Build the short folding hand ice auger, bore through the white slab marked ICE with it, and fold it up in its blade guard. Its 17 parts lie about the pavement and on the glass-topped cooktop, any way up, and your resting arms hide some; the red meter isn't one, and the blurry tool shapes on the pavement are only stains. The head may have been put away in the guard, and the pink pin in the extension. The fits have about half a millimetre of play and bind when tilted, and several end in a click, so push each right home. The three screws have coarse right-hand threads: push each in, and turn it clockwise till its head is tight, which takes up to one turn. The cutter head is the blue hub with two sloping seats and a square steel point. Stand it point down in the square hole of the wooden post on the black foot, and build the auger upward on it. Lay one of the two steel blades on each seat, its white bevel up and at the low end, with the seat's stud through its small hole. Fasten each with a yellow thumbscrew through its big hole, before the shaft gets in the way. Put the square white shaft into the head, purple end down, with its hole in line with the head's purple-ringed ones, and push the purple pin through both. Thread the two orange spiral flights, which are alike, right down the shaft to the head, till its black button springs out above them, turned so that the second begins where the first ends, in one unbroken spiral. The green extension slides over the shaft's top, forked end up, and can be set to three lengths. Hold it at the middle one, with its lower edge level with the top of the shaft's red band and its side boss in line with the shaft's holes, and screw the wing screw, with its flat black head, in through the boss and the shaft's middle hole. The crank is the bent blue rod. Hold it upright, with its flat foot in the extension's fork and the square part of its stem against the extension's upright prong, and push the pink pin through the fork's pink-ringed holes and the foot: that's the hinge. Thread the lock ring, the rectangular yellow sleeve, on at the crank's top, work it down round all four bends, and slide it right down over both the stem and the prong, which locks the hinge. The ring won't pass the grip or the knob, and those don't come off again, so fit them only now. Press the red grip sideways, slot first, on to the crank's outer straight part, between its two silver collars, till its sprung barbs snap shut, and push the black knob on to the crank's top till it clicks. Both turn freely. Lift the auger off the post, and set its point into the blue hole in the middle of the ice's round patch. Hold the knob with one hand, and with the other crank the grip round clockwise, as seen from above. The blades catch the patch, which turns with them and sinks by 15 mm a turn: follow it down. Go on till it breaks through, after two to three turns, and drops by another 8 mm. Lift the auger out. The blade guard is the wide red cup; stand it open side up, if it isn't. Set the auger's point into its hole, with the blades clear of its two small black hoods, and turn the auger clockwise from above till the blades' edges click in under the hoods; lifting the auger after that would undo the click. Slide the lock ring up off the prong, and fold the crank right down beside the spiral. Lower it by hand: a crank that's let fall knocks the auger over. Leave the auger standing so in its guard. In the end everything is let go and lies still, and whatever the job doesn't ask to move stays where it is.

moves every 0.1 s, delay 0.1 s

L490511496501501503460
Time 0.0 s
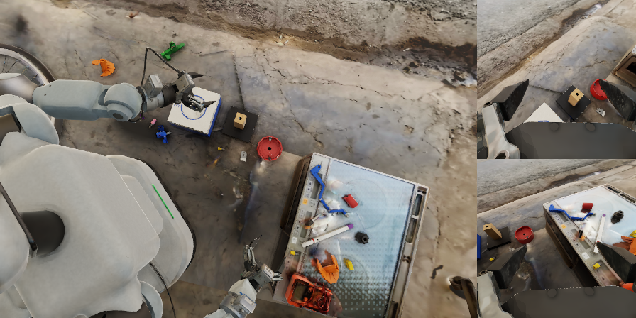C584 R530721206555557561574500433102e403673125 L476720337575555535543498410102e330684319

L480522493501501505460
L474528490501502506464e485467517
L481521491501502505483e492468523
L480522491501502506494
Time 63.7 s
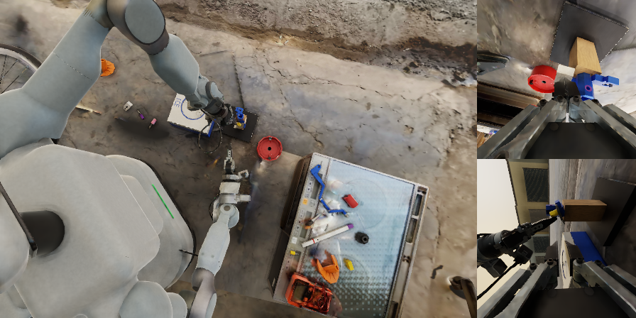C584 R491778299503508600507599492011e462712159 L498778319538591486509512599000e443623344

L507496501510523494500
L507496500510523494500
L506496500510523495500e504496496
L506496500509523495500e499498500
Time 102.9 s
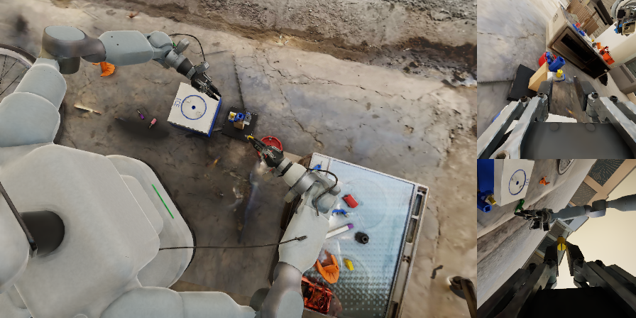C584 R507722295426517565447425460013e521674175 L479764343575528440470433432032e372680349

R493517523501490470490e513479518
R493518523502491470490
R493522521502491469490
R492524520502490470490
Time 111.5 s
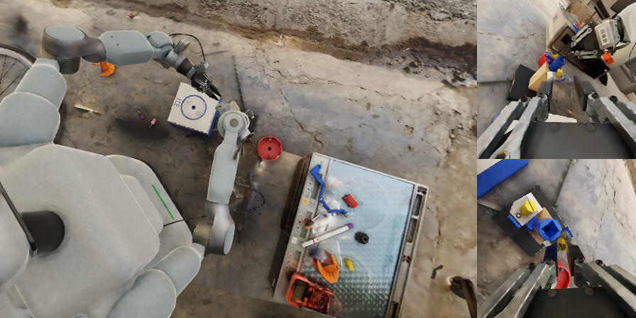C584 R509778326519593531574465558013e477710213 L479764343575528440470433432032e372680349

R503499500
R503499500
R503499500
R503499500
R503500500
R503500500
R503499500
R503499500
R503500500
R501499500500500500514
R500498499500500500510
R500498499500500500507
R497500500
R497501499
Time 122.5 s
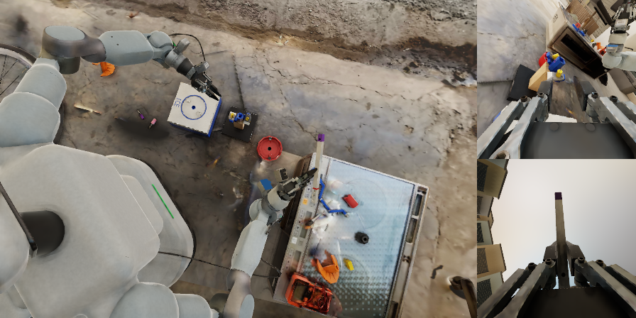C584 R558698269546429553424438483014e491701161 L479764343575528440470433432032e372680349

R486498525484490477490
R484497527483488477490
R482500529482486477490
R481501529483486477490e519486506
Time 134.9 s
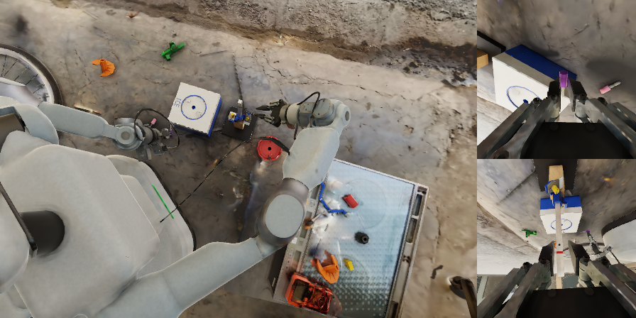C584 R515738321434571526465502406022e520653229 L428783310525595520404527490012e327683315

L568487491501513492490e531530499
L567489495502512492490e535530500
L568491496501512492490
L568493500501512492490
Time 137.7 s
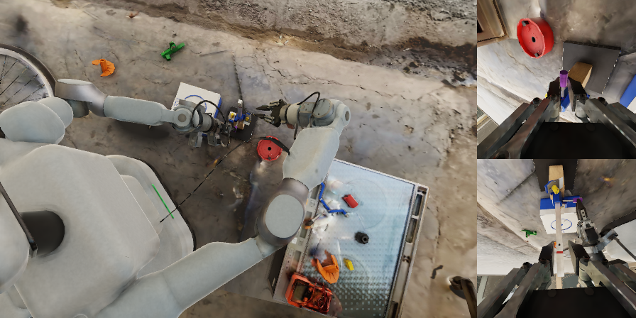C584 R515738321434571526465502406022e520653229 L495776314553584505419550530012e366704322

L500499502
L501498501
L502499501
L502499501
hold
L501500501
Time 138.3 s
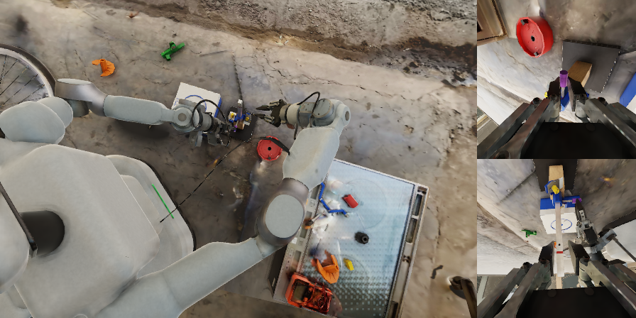C584 R515738321434571526465502406022e520653229 L495776315553585505418550530012e366704322

L502499502
L502499503
L502499504
L502499504
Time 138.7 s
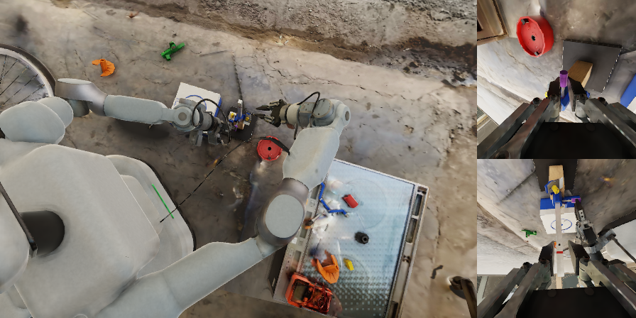C584 R515738321434571526465502406022e520653229 L496776315553584505419550530012e366704322

L501500503
L501500503
hold
hold
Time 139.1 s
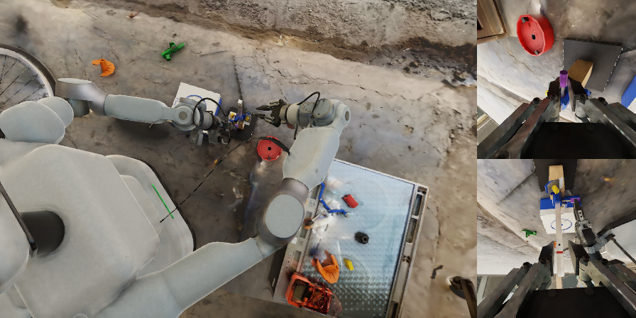C584 R515738321434571526465502406022e520653229 L496775316554584505419550530012e366704323

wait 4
L499500500500501500490
hold
L501500503
L502500506
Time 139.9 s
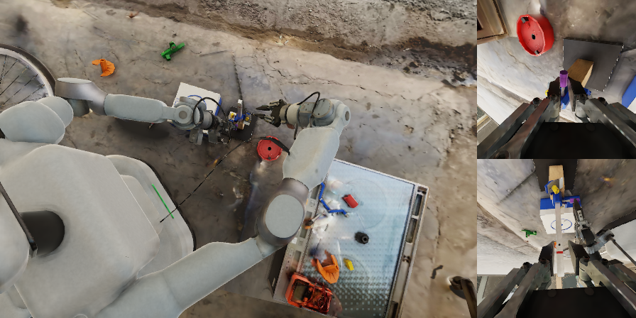C584 R515738321434571526465502406022e520653229 L496775316554584504419550530012e366704323

L503500509
L503500509
L502500506
L502500506
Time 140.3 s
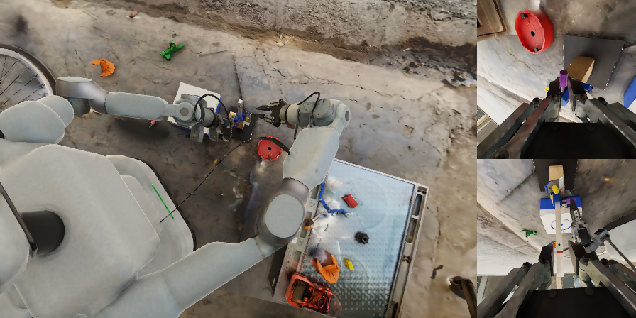C584 R515738321434571526465502406022e520653229 L497775319554584504419550530012e367703324

L502500507
L501500506
L501500506
L502500508
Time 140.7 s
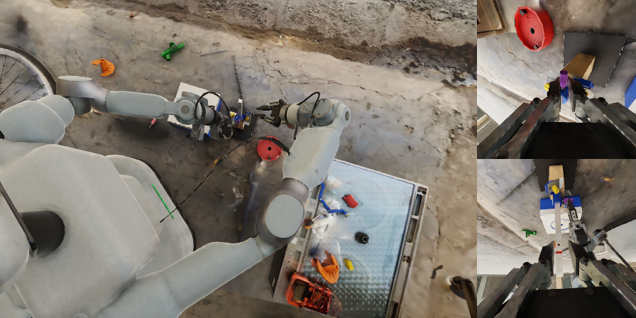C584 R515738321434571526465502406022e520653229 L498775321554584504419550530012e367703324

L502500508
L501500507
L500500502
L500500502
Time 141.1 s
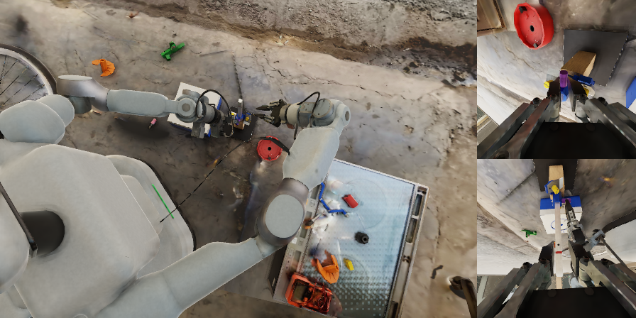C584 R515738321434571526465502406022e520653229 L498775322554584504419550530012e368703325

L500500502
L500500502
L500500502
L500500502
L500500502
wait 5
L500500502501500500514
L500500501501500500510
L500500500500500500507
L500499493
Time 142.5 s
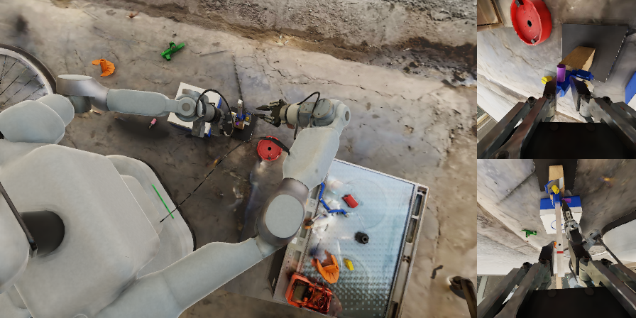C584 R515738321434571526465502406022e520653229 L498776324553584506419549531020e368703325

L500499493
L501499493
L501499493
L501499493
L501499492
L501499492
L501499493
L501499493
L501499493
L500500495
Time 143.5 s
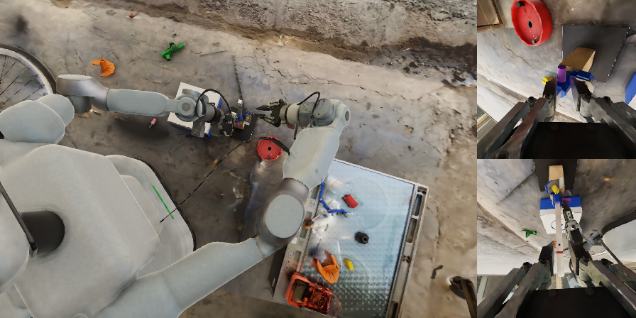C584 R515738321434571526465502406022e520653229 L498775324554584505419550531021e368703325

L499501497
L499501497
L499501498
L499501498
L499501498
L499501498
L499501498
L499501498
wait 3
L491486498
L481471497
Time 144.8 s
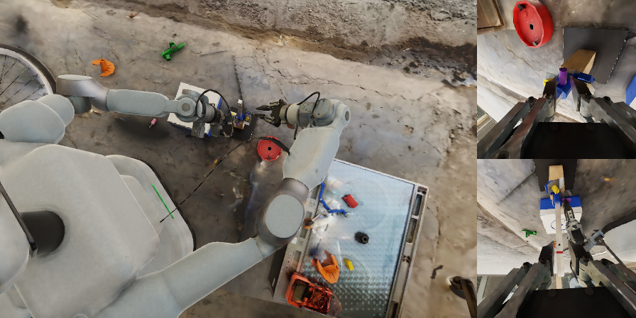C584 R515738321434571526465502406022e520653229 L498775322553584504419550531021e366702325

L462479512503499500500
L447496523505498501500
L436509527506498503500
L438508526506498502500
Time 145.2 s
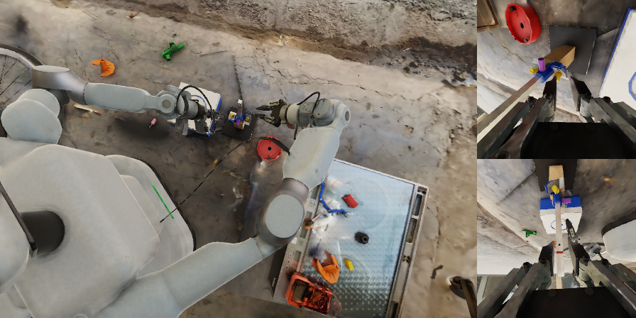C584 R515738321434571526465502406022e520653229 L481770327552585509418548531021e352693329

L438509526507498503500
L437509526507497503500e466449516
L438509526506497503500e472445518
L436510525506498504500
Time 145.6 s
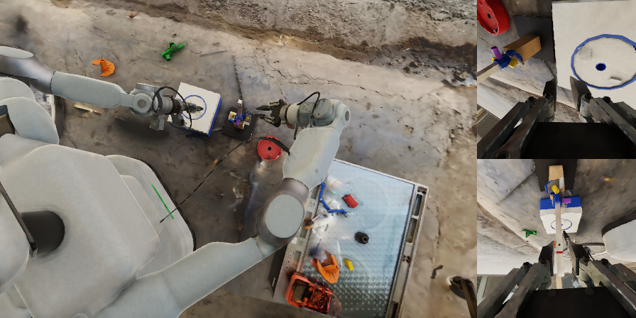C584 R515738321434571526465502406022e520653229 L456773338550585519415542532021e336674334

L437510525506498503500
L437511526507498503500
L435512527507497504500
L435512527507497505500
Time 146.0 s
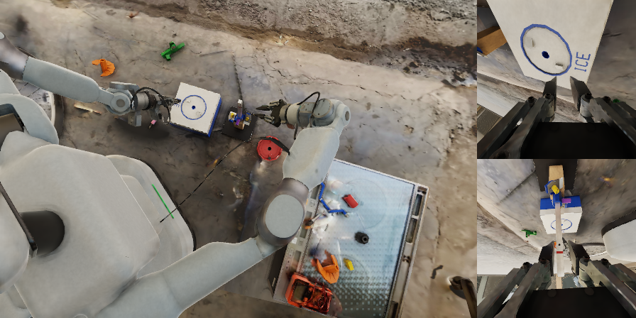C584 R515738321434571526465502406022e520653229 L431776348546584528413537532021e330654340

L436512528508498505500
L436513528508497504500
L434514528507497504500
L434514527507497505500
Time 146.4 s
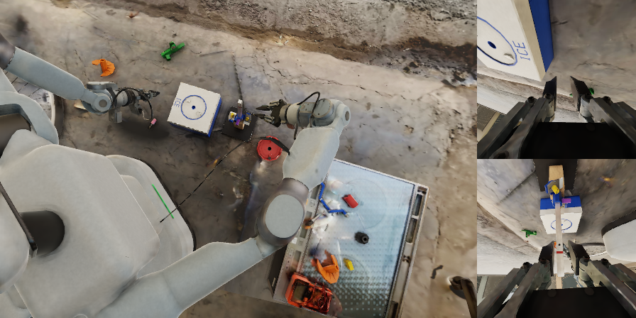C584 R515738321434571526465502406022e520653229 L406781359541582539410530532021e331642345

L435514529509497505500
L435514529509497505500
L434515529509496505500
L436514530509496505500e479512480
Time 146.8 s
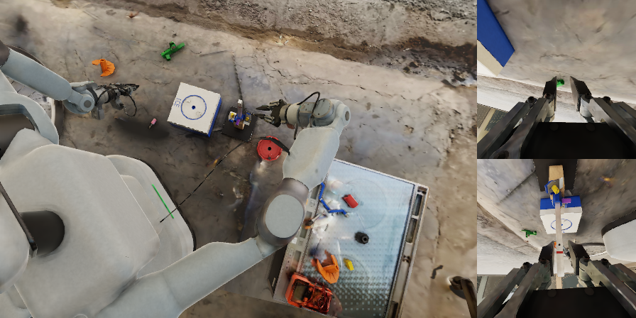C584 R515738321434571526465502406022e520653229 L381786370535579550407521530021e330641343

L436515530510496505500e474517472
L436513534511495505500
L438514535512495505500
L442514536513495505500e479531462
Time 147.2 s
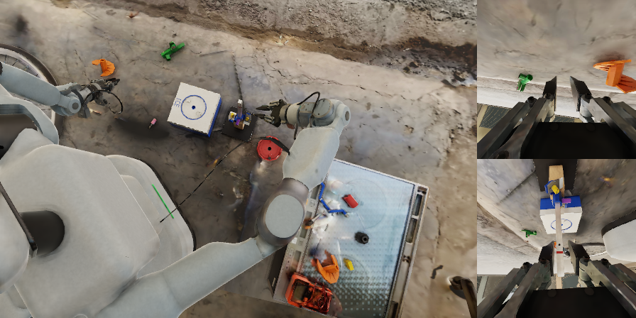C584 R515738321434571526465502406022e520653229 L356792380526574562404511527021e322649333

L441517535514495505500e481540456
L440517538515493505500
L464509527510496504500
L489501513504499502500
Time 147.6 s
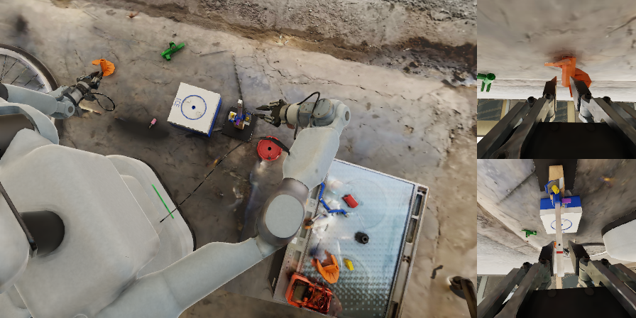C584 R515738321434571526465502406022e520653229 L334799391517563576402501521021e316663319

L502498506
L502499503
L502499503
L501499502
L501499502
L501499502
L501499502
L501499502
L501499502
L501499502
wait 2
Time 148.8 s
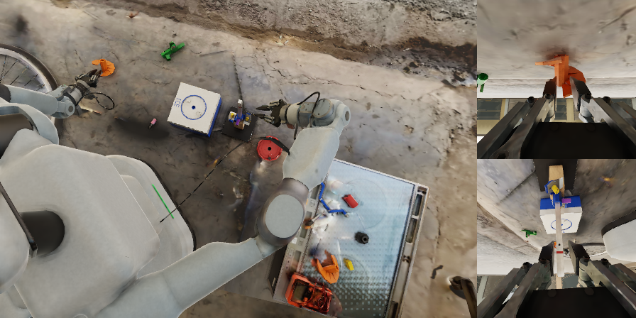C584 R515738321434571526465502406022e520653229 L332799393516562577402499520021e316665318

hold
hold
L502505507500500499528
L503510513500501499528
L501509511500500499520
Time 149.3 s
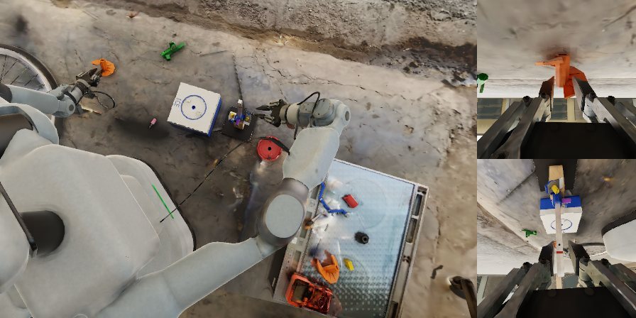C584 R515738321434571526465502406022e520653229 L333800395517562577402500521036e317666317

L500507509500500500505e498514484
L500508507e498515481
L497504509
L498502508
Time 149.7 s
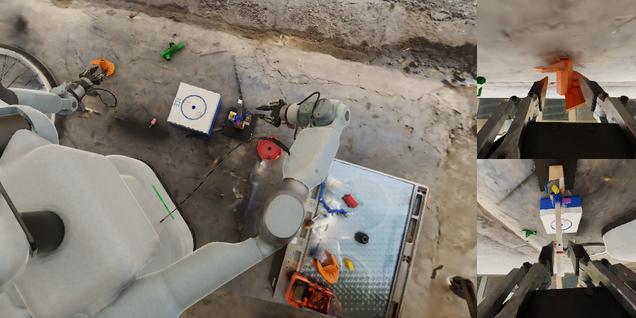C584 R515738321434571526465502406022e520653229 L334803399518562576402500522048e317672313

L501503505
L501505504e500511487
L502505504e500512486
L499503507
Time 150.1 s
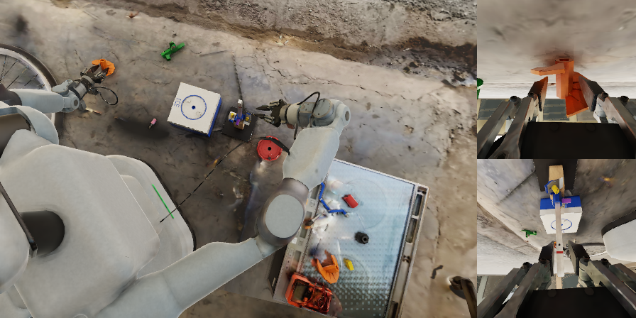C584 R515738321434571526465502406022e520653229 L335805401518562576403500523048e318675311

L500501506
L500501502
Le500503494
Le499503494
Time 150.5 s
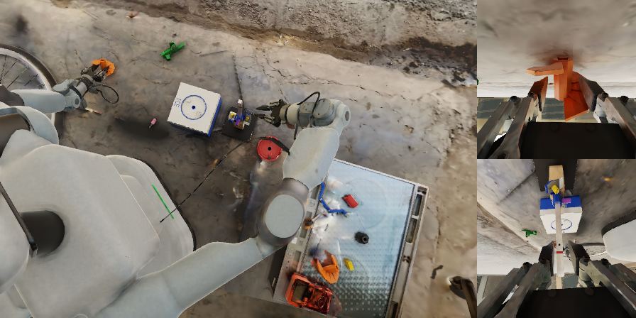C584 R515738321434571526465502406022e520653229 L335805403517562577402500522048e318677309

hold
L498500499
L498501498
L498501498
L499501498
L499501498
L499501498
hold
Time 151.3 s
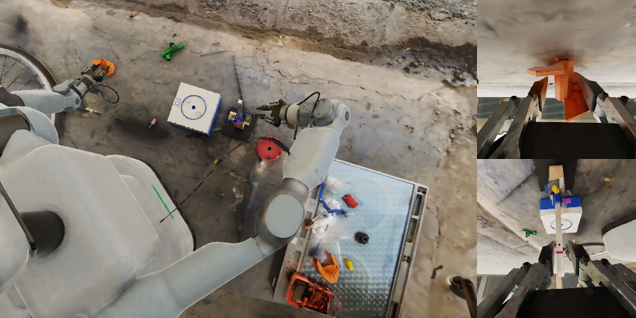C584 R515738321434571526465502406022e520653229 L335806403517562577402501522048e318677308

hold
hold
hold
L500500500500500500460
L500500500500500500460
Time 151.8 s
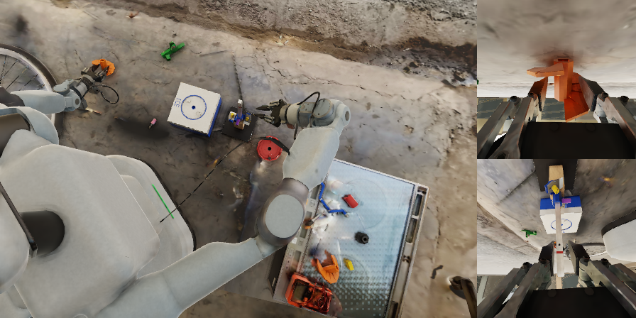C584 R515738321434571526465502406022e520653229 L334806402517562577402501522043e318677308

L500500500500500500464
L500500500500500500475
L500500500500500500475
L500500500500500500475
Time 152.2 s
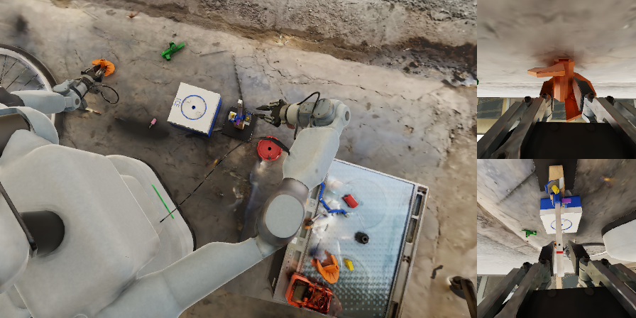C584 R515738321434571526465502406022e521654228 L334806402517562577402501522026e318676308

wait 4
R497496495499509509500 L500485500
R494492490498518518500 L500470500
R496494482497521521500 L522463495493491496490
R492493484497520522500 L545465485485482492490e484452513
R489491486497520522500 L569465480482483488490e490457513
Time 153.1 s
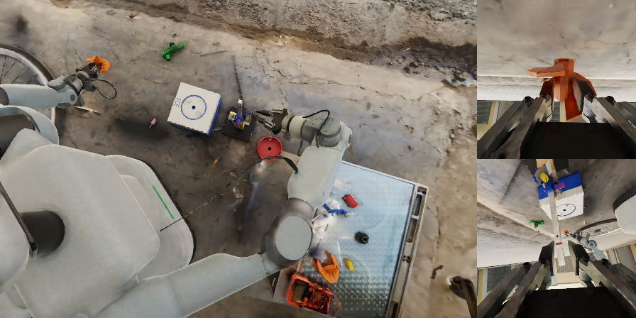C584 R513735317427555542444488418022e525658215 L335796401509567573400503509026e313664311

R490492485497520522500 L567464480483484488490
R490492484498520522500 L563463481484485487490
R489492485498520522500e499511447 L561464480484485486490
R488491484498520522500e496510447 L559465481485486485490
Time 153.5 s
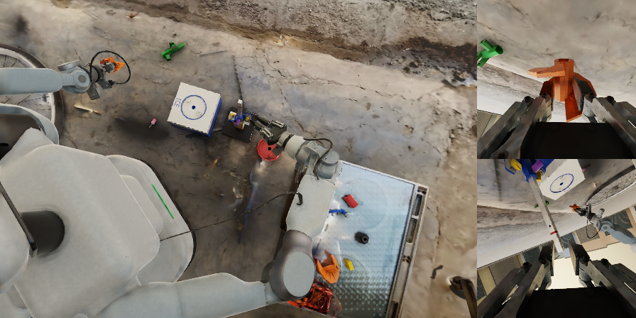C584 R511730313430533563429464440022e526665194 L358783392504583555404519480026e310651315

R488493483497519521500 L560464482487487484490e498493499
R487493483497519522500 L557465481487488484490e498498497
R487491484498519522500 L557466481487489484490
R487491484498519522500 L556466482487489482490
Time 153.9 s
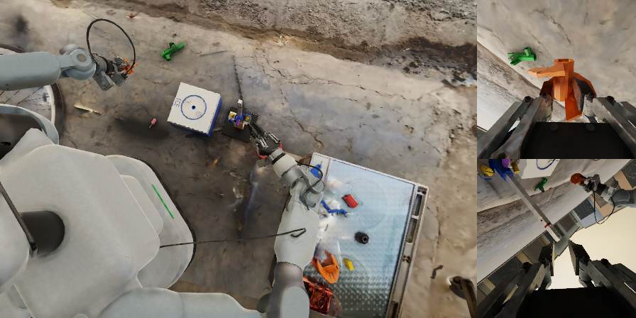C584 R508727307445516582429439464022e523668173 L380771383514592538416531456026e309650313

R488491484497520522500 L558465482487490481490
R487491484497520522500 L556465482488491481490
R487490484498519522500 L557465482488491481490
R486490484498519522500 L556467480487492481490e503514496
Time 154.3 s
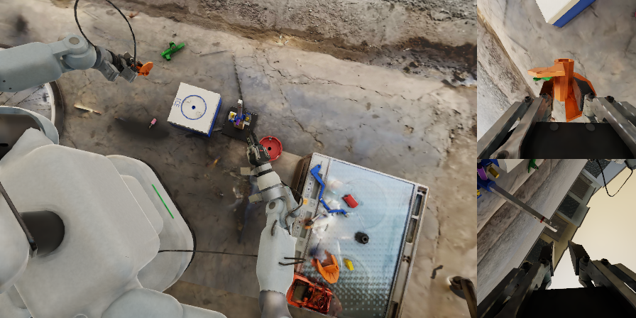C584 R506723302469506595445418487022e515670155 L402758373534591522434540436026e308655309

R488491484498520521500e477503466 L556467480487494480490e504514498
R487490485498520522500e477502469 L554468479487495480490
R487490485498520522500 L553468479487495480490
R487489485498519522500 L554469477486497479490
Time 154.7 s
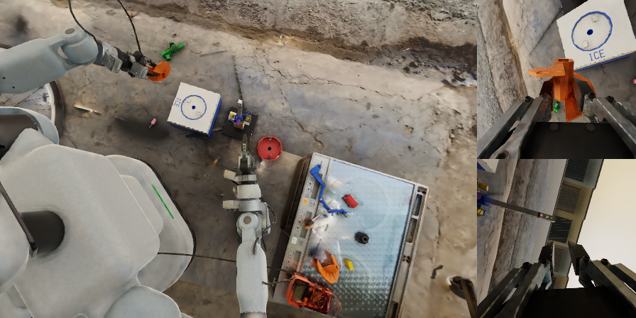C584 R504720296499505600472404504022e507671142 L424746364557582509453542422026e310662307

R488490485498519522500 L554470475485498479490
R490492491499510512500 L553472476485499480490
R492496498500502504500 L553471475484500480490e514521507
R501499499 L552472475483501480490e517521510
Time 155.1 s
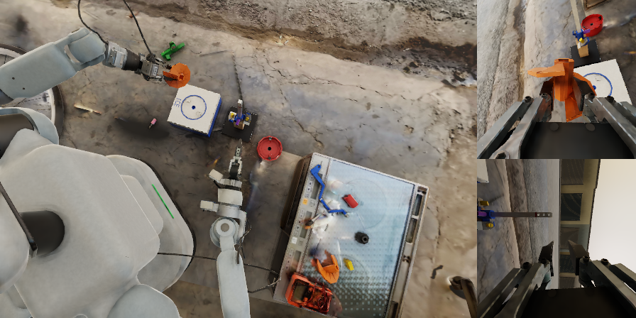C584 R501717292517509598496401510022e503671137 L447733353579561495467535412026e314672306

L552473475483502480490
L552473474481503480490
L552473473480504481490
L552474474480506482490
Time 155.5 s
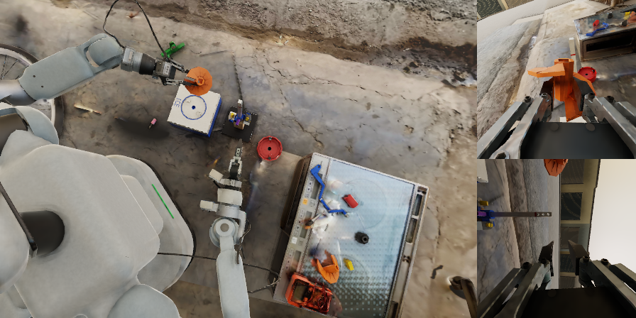C584 R501716292518509598496401510022e503671137 L468722342592532480473519406026e323683309

L553474473480508481490
L549480476484507485490e542530511
L545486479487506489490e540524510
L538493483493504494490
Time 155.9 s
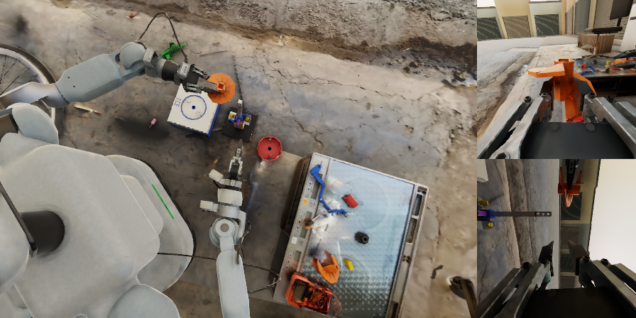C584 R501716292518509598496401510022e503671137 L488712332594503466466502406026e339696313

L534499486497502498490
L525508490
L518515493
L509513497
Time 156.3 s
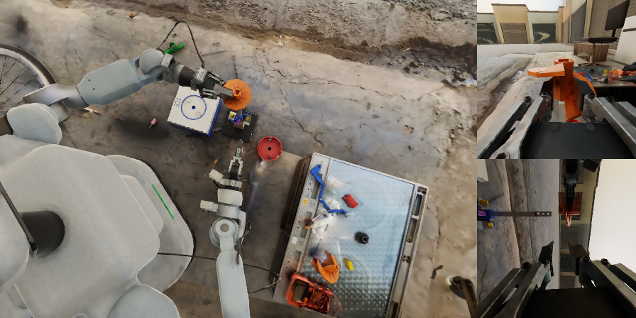C584 R501716292518509598496401510022e503671137 L500713327593498463463499407026e349702314

L503504499
L501498501
L501498500
L501498500
L501498500
L501498500
L501498500
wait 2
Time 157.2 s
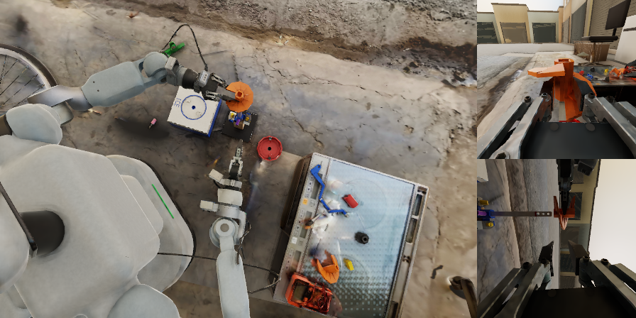C584 R501716292518509598496401510022e503671137 L501716326593498464464499407026e351703313

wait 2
L500501500500497500490
L501502500500495501490
L499504498500495501490
L499502499501495501490
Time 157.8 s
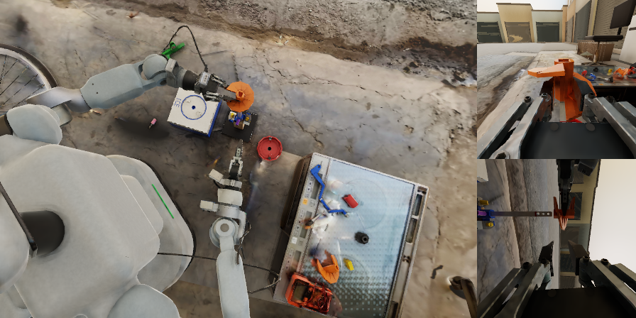C584 R501716292518509598496401510022e503671137 L502716326595499468468499405026e350703312

L499503499
L499502499
L499503500
L499503500
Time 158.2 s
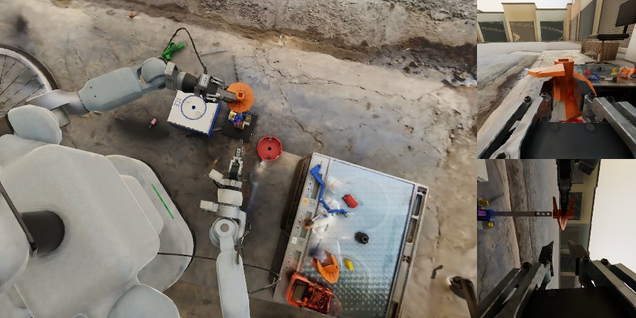C584 R501716292518509598496401510022e503671137 L502716326596499471471500404026e348704310

L498503500
L498503500
L499503501
L500503502
L500503501
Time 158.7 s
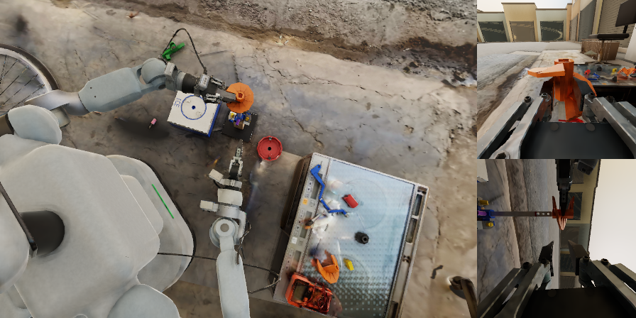C584 R501716292518509598496401510022e503671137 L502717326596500471471500404026e348704310

hold
hold
L499502499
L499504499
L499507500
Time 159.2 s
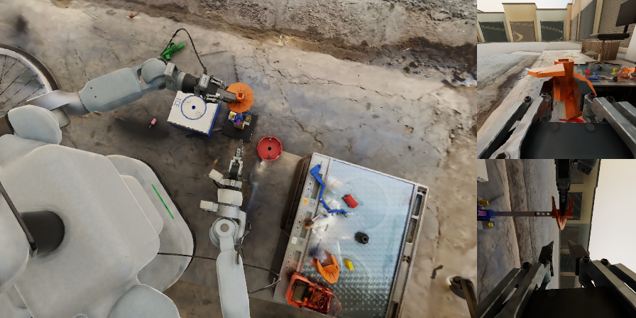C584 R501716292518509598496401510022e503671137 L502717326596499471471500404026e348704310

L499509500
L500508500
L500507500
L499506499
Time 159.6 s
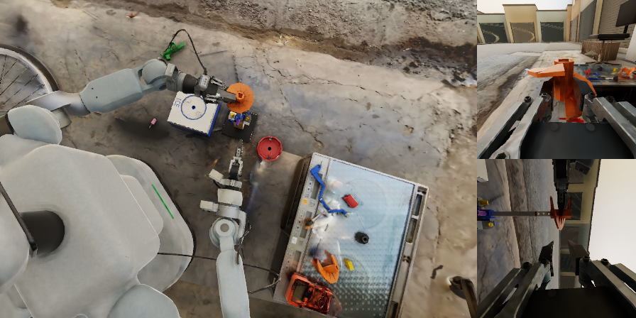C584 R501716292518509598496401510022e503671137 L502718326596498471471500404026e349704309

L499506499
L499506499
L499506499
L499506499
L499506499
L499506500
L499505500
hold
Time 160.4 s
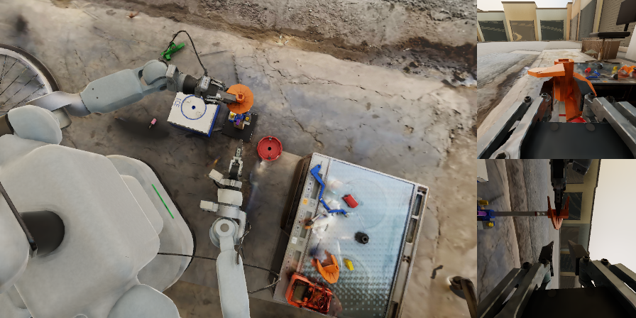C584 R501716292518509598496401510022e503671137 L502720326596500471471500404026e349704309

L500498500
L500498500
L500498500
L500498500
L500498500
L500498500
L500498500
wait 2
L500499501500500499490
L499500501500501498490
L500514502
L501526503
